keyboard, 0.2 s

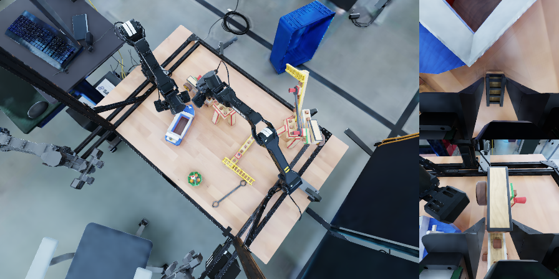R -53 1026 527, -54 71 46, 64 0 76, 37. L -199 1089 462, 0 100 0, -94 0 -35, 37. Camera 1109, 0 97 24, 100 0 0

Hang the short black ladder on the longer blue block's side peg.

R> x37 L> x37
